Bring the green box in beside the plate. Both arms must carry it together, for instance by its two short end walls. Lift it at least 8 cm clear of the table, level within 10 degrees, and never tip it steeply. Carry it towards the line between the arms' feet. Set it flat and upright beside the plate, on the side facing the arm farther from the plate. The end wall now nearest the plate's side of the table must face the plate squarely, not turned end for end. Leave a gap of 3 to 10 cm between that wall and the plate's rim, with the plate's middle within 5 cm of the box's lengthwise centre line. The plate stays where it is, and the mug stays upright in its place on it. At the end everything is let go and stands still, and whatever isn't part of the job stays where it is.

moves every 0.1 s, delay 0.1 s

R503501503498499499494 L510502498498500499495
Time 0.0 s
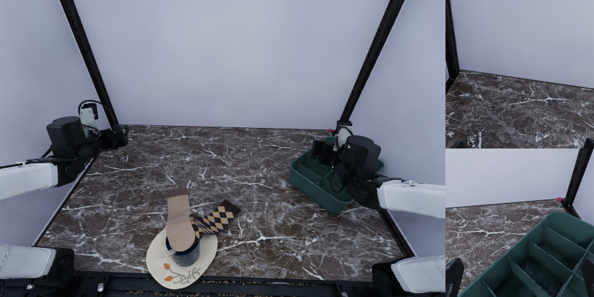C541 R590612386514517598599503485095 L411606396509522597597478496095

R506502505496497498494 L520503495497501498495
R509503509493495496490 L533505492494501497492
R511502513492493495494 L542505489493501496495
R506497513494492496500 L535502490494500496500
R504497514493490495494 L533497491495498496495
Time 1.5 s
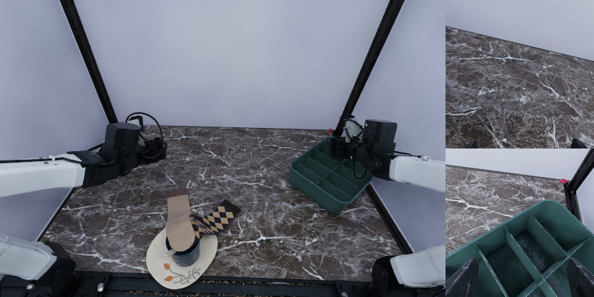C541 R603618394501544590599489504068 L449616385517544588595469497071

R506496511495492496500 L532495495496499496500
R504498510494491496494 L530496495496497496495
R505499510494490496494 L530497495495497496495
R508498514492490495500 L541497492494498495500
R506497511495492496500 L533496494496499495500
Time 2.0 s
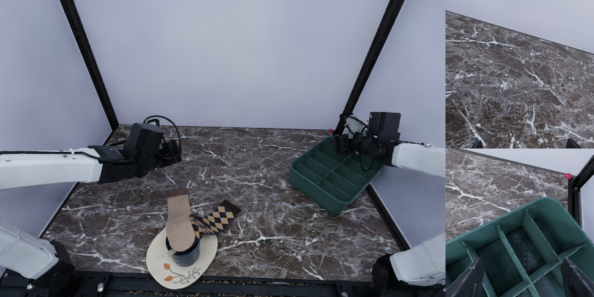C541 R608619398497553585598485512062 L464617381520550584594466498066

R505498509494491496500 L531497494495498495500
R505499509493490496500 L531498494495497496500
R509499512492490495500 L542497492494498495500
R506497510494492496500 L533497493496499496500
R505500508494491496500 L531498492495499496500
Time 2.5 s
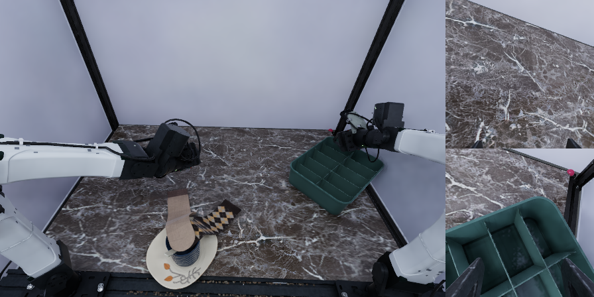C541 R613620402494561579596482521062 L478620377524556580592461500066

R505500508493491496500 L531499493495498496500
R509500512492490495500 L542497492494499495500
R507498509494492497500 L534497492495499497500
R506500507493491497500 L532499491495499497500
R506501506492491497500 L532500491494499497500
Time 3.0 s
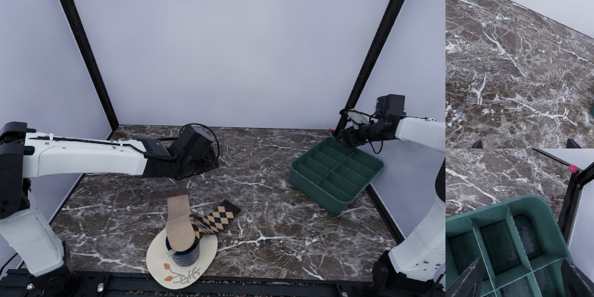C541 R616622406492568573593480530062 L490622374526561575591458503066

R509500510491490496500 L541500490493499496500
R506500507493492497500 L533500491495500497500
R506502505492492497500 L533501489494500497500
R506503504491491497500 L534502488493500497500
R509501509491490496500 L544500488492501495500
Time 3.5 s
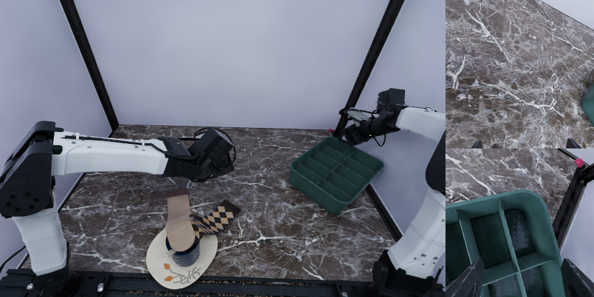C541 R620623409490576565590478539062 L502624372527565571589456507066

R507501505493492497500 L536501488493501496500
R506503503492492498500 L534504485492502497500
R506503502491491497500 L535503486492501497500
R509501508491491497500 L542501486492502496500
R509503506491492497500 L542503484492502496500
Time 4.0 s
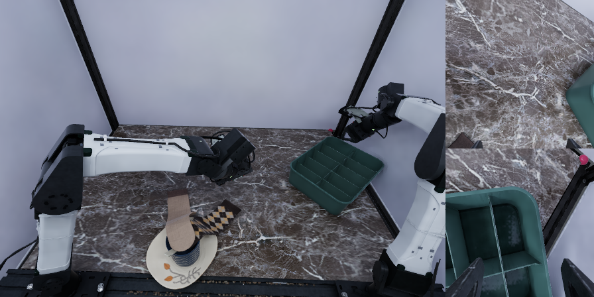C541 R625623414489581557585477548062 L518625369531569566587452509066

R507505501490493497500 L535506483492502497500
R505505498491493498500 L528504486493502498500
R505502498492494498500 L522502488494501498500
R505501497494496498500 L516499491495501499500
R505501496495497498500 L514498490496501499500
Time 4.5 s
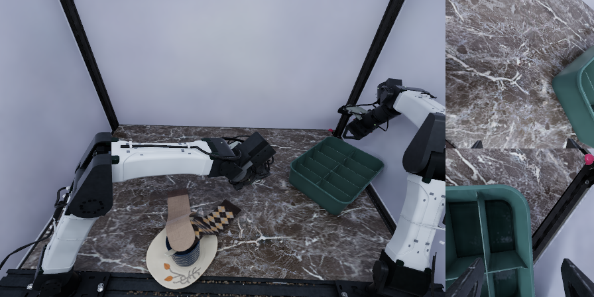C541 R628625417488586550581480555062 L528628365534572561586450512066

R504501496495498498500 L513498491496502499500
R504500498496498498500 L513499490497502499500
R505500500497498498500 L513499490497502499500
R505501499496498499500 L514499490497502499500
R505501499496498499500 L514499491497502499500
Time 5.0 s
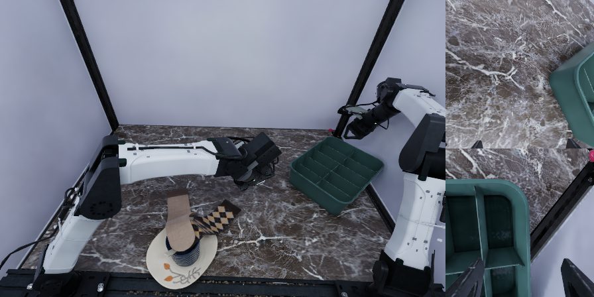C541 R628625417488588546579481558062 L531628364534573559585449514066

R504500499497498499500 L512498492497502499500
R503500497497499499500 L508498492
R502499496 L506497493
R502498498 L505496493
R502498498 L506496493
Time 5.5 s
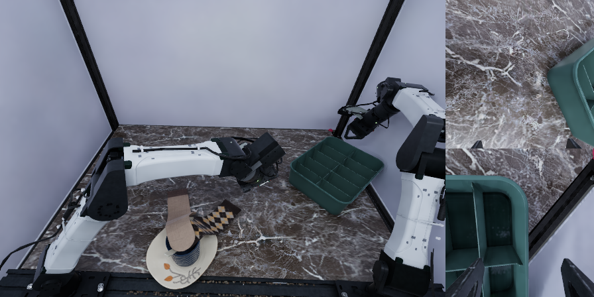C541 R629625417488589544578481559062 L533629364535574557585449514066

R502499499 L505497494
L503499496
L501501498
hold
hold
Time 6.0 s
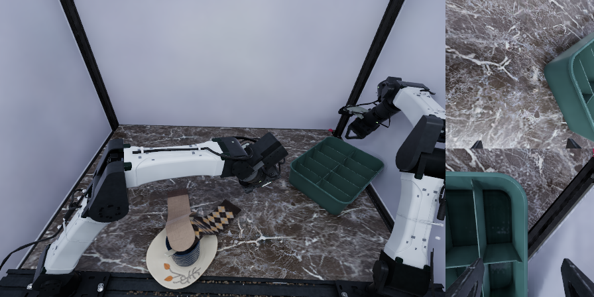C541 R630625417488589543578482560062 L534628362536575556585449513066

hold
hold
L500499501
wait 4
R498509505
R497518510501499499500
R496531515502498499500
R496540517
R495541515
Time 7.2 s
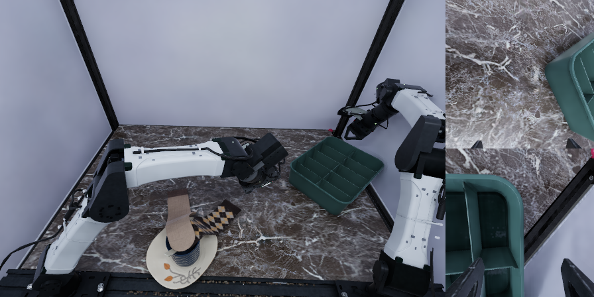C541 R631630419488589544578481559062 L534628362536575556585449513066

R494535514
R492528512
R491522511
R491520509
R491519507
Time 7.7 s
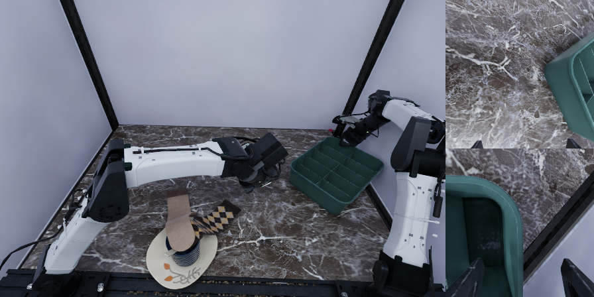C541 R631640423489589545578480560062 L534628362536575556585449513066

R491518504
R491517504
R491517503
R491518503
R491518502
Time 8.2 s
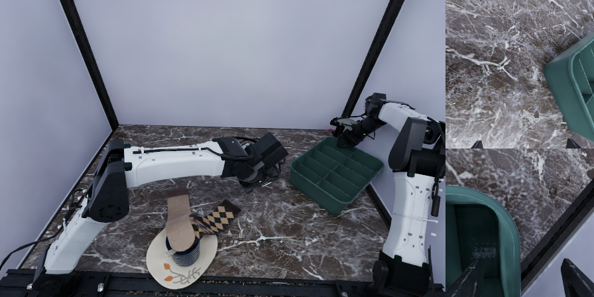C541 R631643425489588546577479560062 L534628362536575556585449513066

R491515501
R491512500
R491510499
R491509499
R491510499
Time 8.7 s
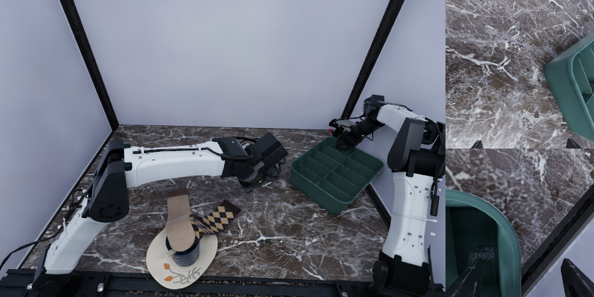C541 R631645425489588546577479560062 L534628362536575556585449513066

R491509499
R492507499
R495504500
hold
hold
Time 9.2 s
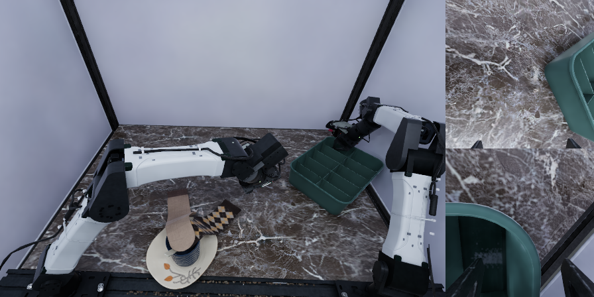C541 R628647425488589545577480561062 L534628362536575556585449513066

R502500499
R502500499
hold
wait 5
R501500499501500500460
R501500499500500500460
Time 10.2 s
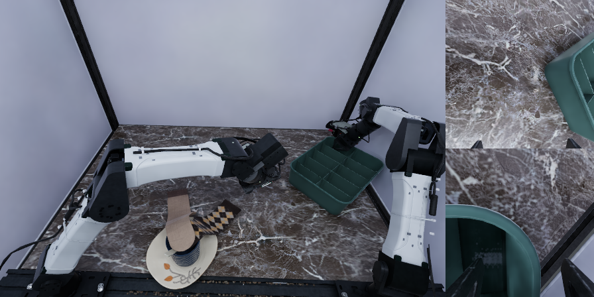C541 R628647425488589545577480560047 L534628362536575556585449513066

R500499500501500500460
R501495502502500499476
R500495501501499500484
R502495503502498498486
R502495503502498497486
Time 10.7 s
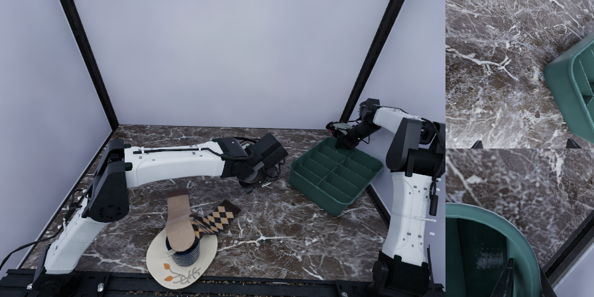C541 R627648424486589543579484559014 L534628362536575556585449513066

R502495504503498496486
R498492498500503499490
R494490492498508502490
R489490486496512505490
R486490483496515506490
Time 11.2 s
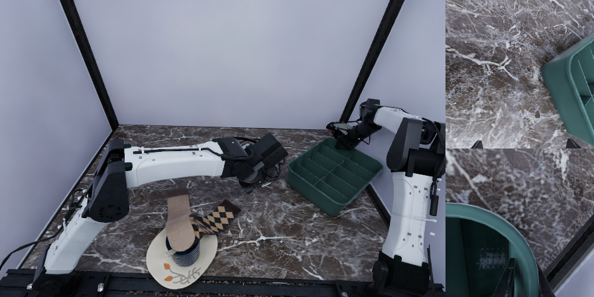C541 R626648421484590541583490555012 L534628362536575556585449513066

R484489483496516506489
R483489484497516505490
R483489485498516505491
R483489485499516505493
R485488487500516505493
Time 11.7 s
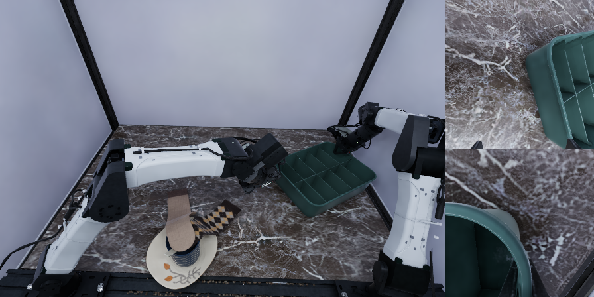C541 R619648412479591535593507537006 L534628362536575556585449513066

R485488488501515504494
R489488494502511502495
R489489495502510501495
R489489496503509500495
R489490493503509500495
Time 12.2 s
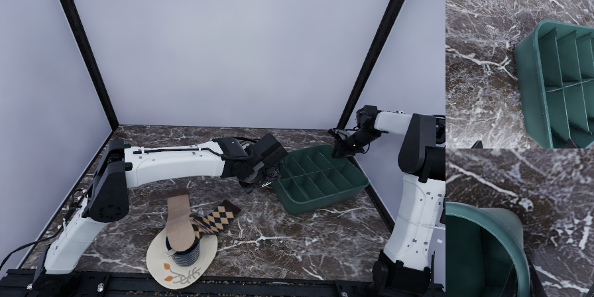C541 R616648407481591536597511524005 L534628362536575556585449513066

R489490493502507500495
R490490495502506500495
R490490496502506500495
R490491494502506500495
R489491493502506500495
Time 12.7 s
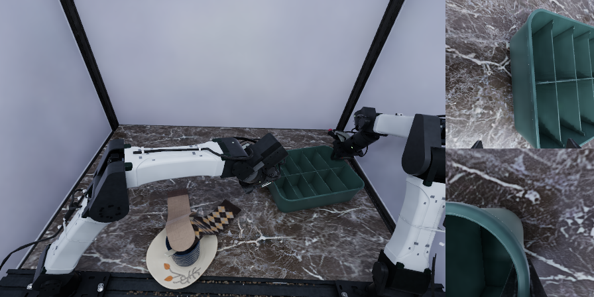C541 R613648404484591538598511516005 L534628362536575556585449513066

R490491494502504500495
R491491497502503499495
R493491499
R494491500
R495491499
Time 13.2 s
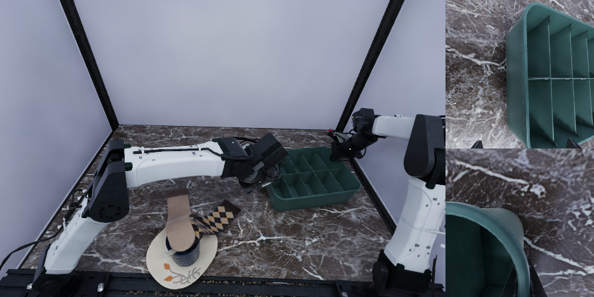C541 R612648403485591539599511512005 L534628362536575556585449513066

R495491499
R496491500
R497491501
R499493501
R501494501
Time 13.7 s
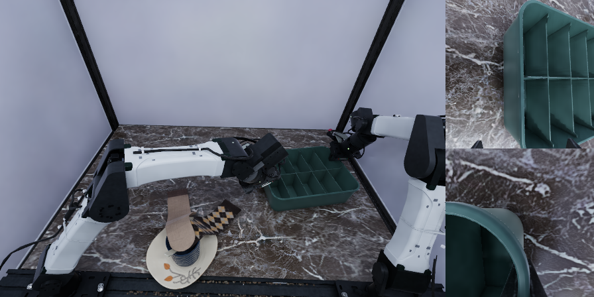C541 R610647402486591539599510512005 L534628362536575556585449513066

R501495501
R501496501
R500497501
R500498501
R500498501
R500498501
R500498501
R500498501
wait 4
R498499501
R498499501
R499499501
hold
L503507505501500499500
R499499501 L507515510
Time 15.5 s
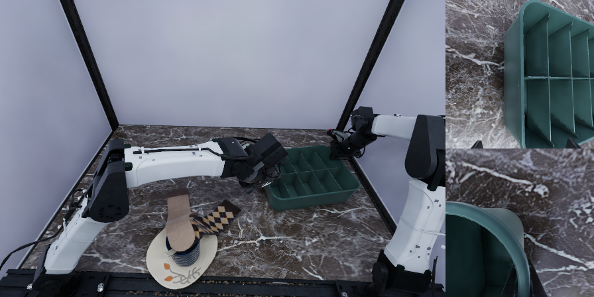C541 R611646402487591540599509512005 L534628362536575556585449513066

L512525516502499497500
L516532518502500497500
L515539519502500498500
L512545517
L511541513
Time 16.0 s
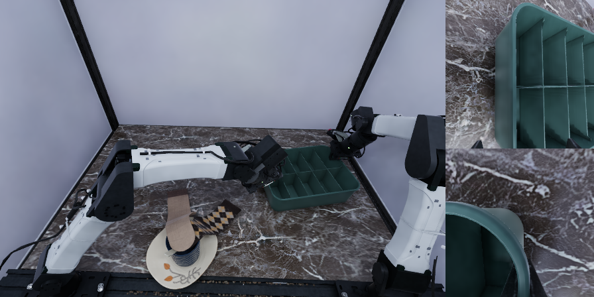C541 R610646402486591540599509513005 L538634366538572558582445514066

L511534511
L510528509
L510523508
L509520507
L510519507
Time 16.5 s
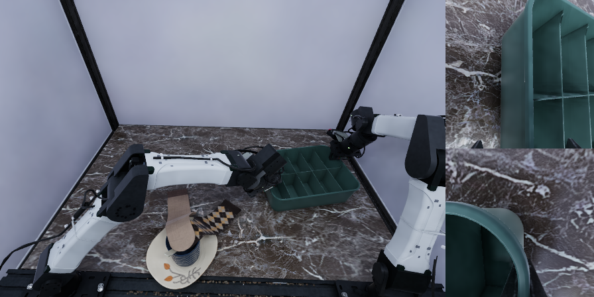C541 R610646403486591540599509513005 L539641369537572558583446514066

L510517507
L511517508
L510515507
L510512506
L509510504
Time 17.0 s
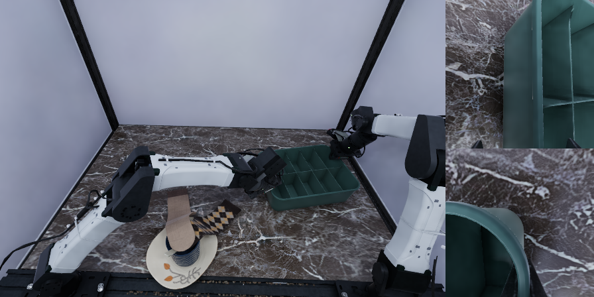C541 R610646403486590540599509513005 L540644370537572559583446515066

L509509503
L508509503
L508510503
L506510502
L504507501
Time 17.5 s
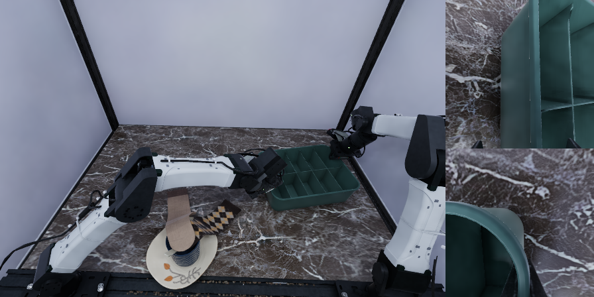C541 R610646403486590540599509513005 L541646371537572559583446513066

L503502500
L502497500
L502497499
hold
hold
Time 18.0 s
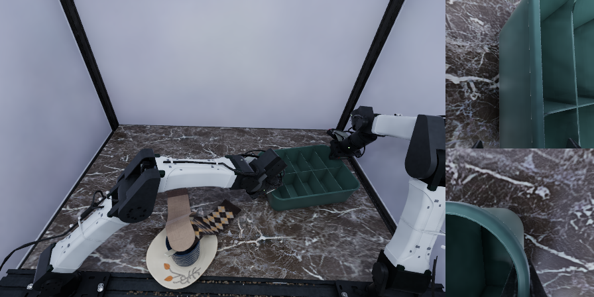C541 R610646403486590540599510513005 L542647371539572558583446512066

hold
L499500499500499500460
L499499499500499500460
L499500499500499500460
L499500500500499500472
L499500500500499500479
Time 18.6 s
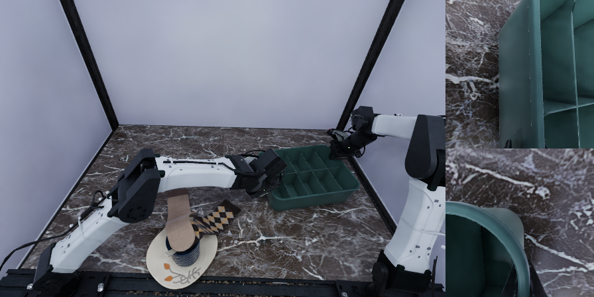C541 R610646403486590540599510513005 L542646371539572558584446511017

L498500500499498500484
R500502500 L499500500499498499484
R500502500 L499500500499498499485
R501503499 L499489500499498499490
R501503498 L498478499498498499490
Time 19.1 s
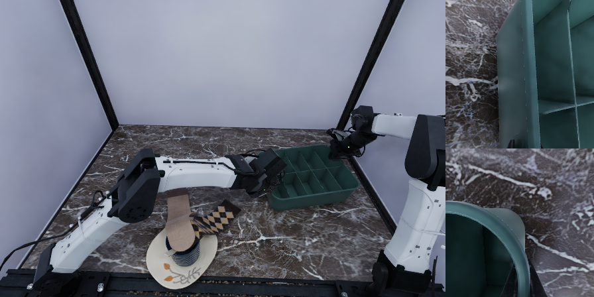C541 R610646403485590540599510513005 L542646371538572558584447510016

R496499493 L497464496498498499490
R493495489 L499450494499498497490
R495494489 L502447495500498495490
R492482483501502497495 L502436491501498492490
R489473478500502497496 L503425488502499490489
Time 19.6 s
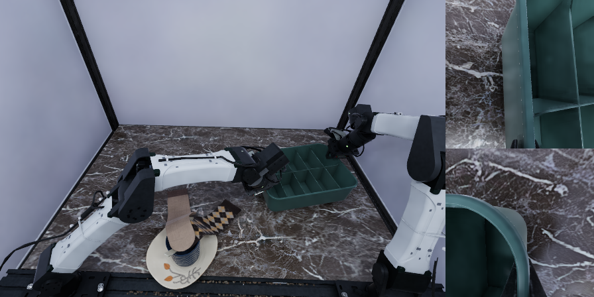C541 R607642401485590542599510514005 L537640370531577556587454516007

R484462469498502500495 L501421479502503492494
R484470473497502500495 L502428480503504492494
R484468468495503501495 L501422476504505491494
R482474460494503502495 L498426468504506493494
R480473451493503502495 L495427461503506495494
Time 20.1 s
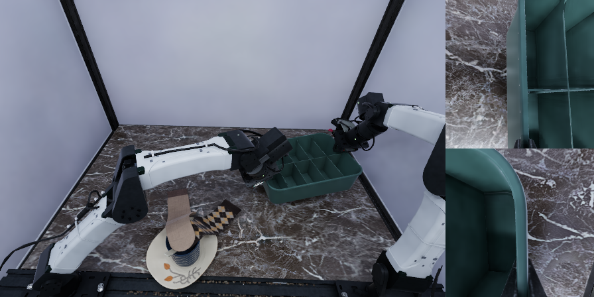C541 R604627394487588545599508512005 L534626364530579554588455517007

R483481459494503501495 L499436468504506495494
R483490456494504501495 L497450465504506497494
R483503455493504500495 L495465464503507500494
R484511455492503500495 L495474463502507500494
R485509451493504500495 L494479460502507502494
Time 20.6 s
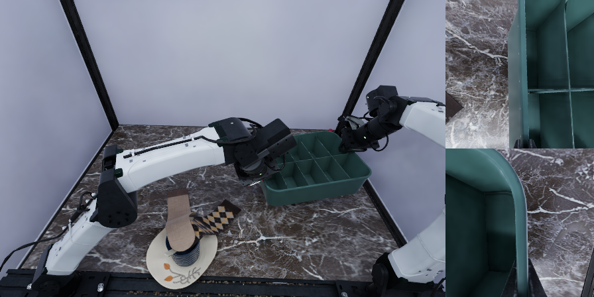C541 R600618379488588545599510508005 L529616352527581552591460514007

R487508450495504499495 L493483459503507503494
R488510453495504499495 L493486462503507504494
R488511453495504499495 L492490461502507505494
R488511454495504500495 L490492461502507506494
R489512457495504500495 L489494464502507506494
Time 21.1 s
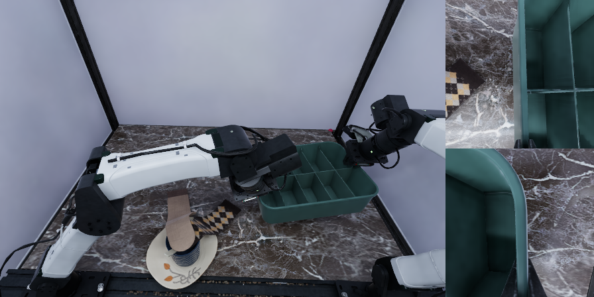C541 R596617363490588546600509504005 L524615339522583551595469510006

R490511459495503500495 L489495466502507506494
R491510465495503501495 L489495470502506506494
R491511470495503501495 L489496475502506506494
R492512474495503501495 L489498479502505506495
R493512481495502501495 L490497485502505505495
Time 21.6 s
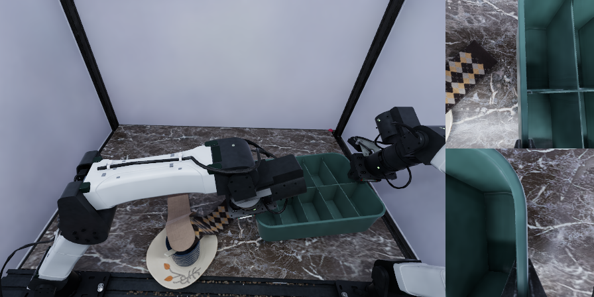C541 R594616350492588546600508501005 L521616328519585550597475507006

R493511485495502502495 L491497487502505505495
R494510487495502502495 L491497489503505505495
R493511488495502502495 L490498489503505506495
R493510487495502502495 L490498489503505506495
R494510487496502502495 L489498490503505506495
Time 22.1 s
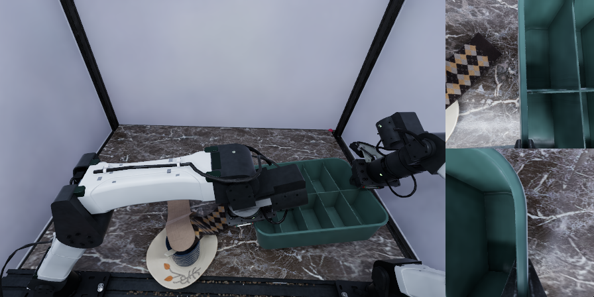C541 R593617345493589546600508500005 L520616324518585549597477506006

R494510488496502502495 L489498490503505506495
R494510490496502502495 L489499491503504506495
R494509493496501502495 L490498494503504506495
R495509497496501502495 L490499496503504506495
R495510498496501502495 L491499498503504506495
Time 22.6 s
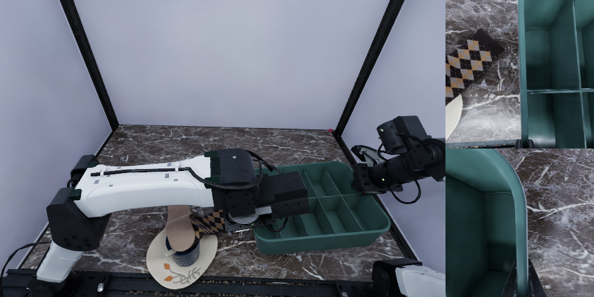C541 R592617342493589546600508500005 L519616322517585549597478505006

R495510498496501502495 L491499499503504506495
R495510499496501502495 L491498499503504506495
R496509499496501502495 L491498499503504505495
R497507500497501501495 L493498499503504504495
R498505500 L494498499503504504495
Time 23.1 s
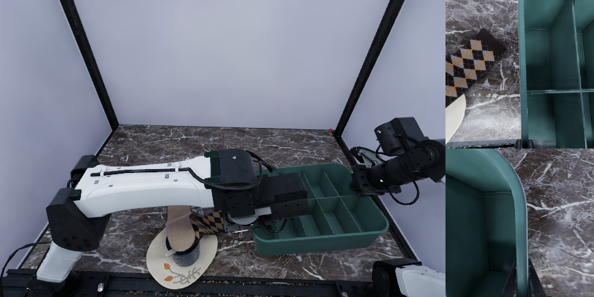C541 R592618342493590543600508499005 L518617322515586549598480505006

R499502501 L495496499502504503495
L496495499502503502495
L498496498501503502495
L499496498
L500497497
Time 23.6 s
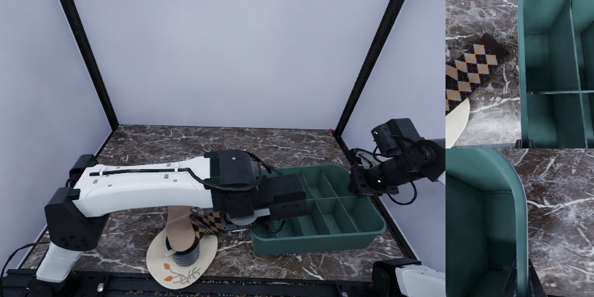C541 R591619342492590542599510498005 L517617323514584552598481503006

R501499501 L500498496
R502499501 L501498496
R502499501 L501498496
R502499501 L501498496
R502499501 L502498496
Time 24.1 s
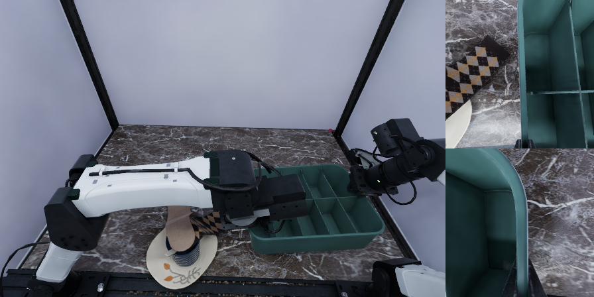C541 R590619341491590542599511498005 L517616323514584552598482503006

R502499501 L502499496
R503499502 L502499496
R503499502 L503501496
R503499502 L503501496
R503499502 L503501497
R503499502 L503501497
R503499502 L503501497
R503508498502500499495 L503509495500501500495
R503517495504500500496 L503517493502501501495
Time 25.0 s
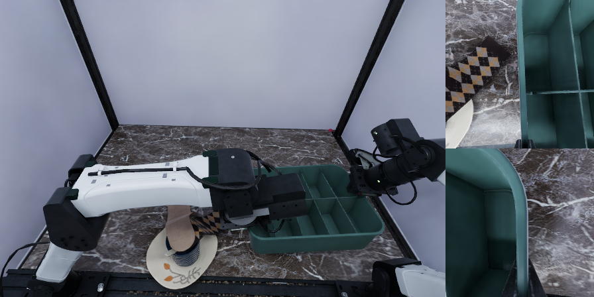C541 R590619341490590541599512498005 L516616322514584552598483502006

R502531491505500501496 L503530490503501502495
R502537492507500502495 L504538489505500502495
R501538497508500503496 L504540493505500501495
R499537502508500503496 L503539499506499500495
R499522508507499502496 L502527503505498499495
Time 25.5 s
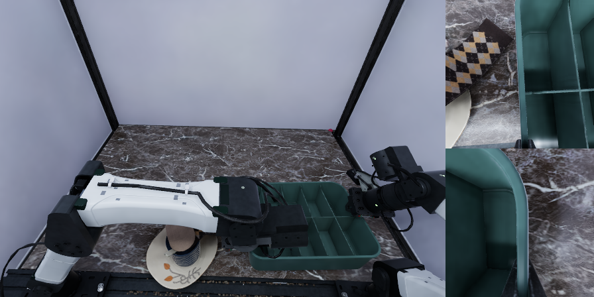C541 R591635333489590543599514497005 L517629316511584553599488498006

R498517512507499501496 L501523505505498499495
R498514513507499501496 L501522507504498498495
R498516512507499501496 L501523506504498498495
R499513510506499501496 L502521505503498498495
R499508510505499501496 L501514505503498498495
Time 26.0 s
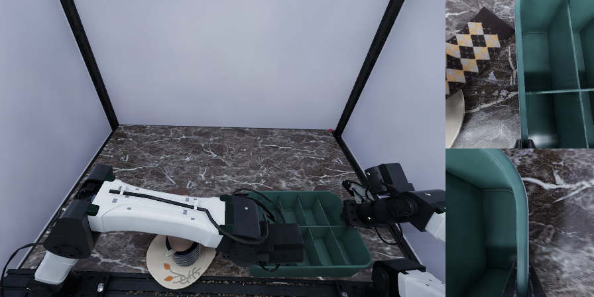C541 R591644334488589545599514497005 L517637316511583554599489498006

R499506510505499500496 L502513506503498498495
R500505510505499500496 L502514506503498498495
R500506510505499500496 L502514506503498497495
R500506510505499500496 L502515505503498497495
R500506510505499500496 L502515505502498498495
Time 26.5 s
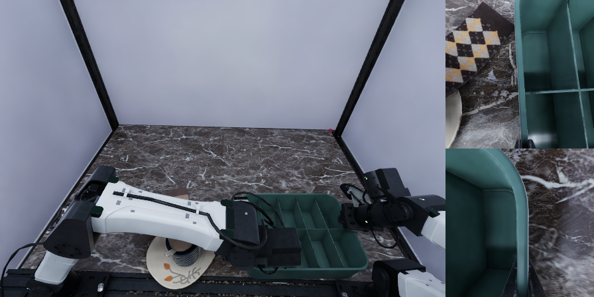C541 R591647334488588546599515498005 L516640317511583555599489498006

R500504508504500500496 L502512504502498498495
R500502506503500500496 L502511503501498498495
R501501506503500499496 L502511503500498497495
R501501506503500499496 L502511503500498497495
R501499506503500499540 L502509503500498498540
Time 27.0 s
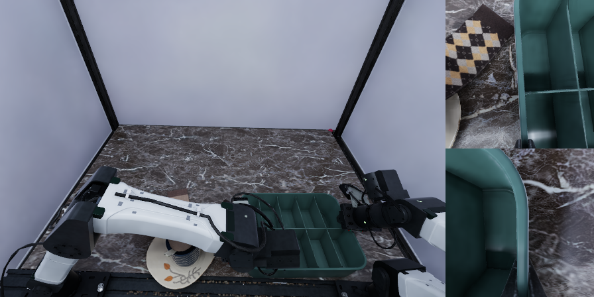C541 R590647335487587547599515498005 L516641317511582557599489497006

R500497505502500500540 L502506503500498498540
R500496502501500500534 L500502504500497498534
R501497496498500499505 L496500512501494499505
R501497495 L494498517502492499500
R501496494497500499500 L494496518502492499500
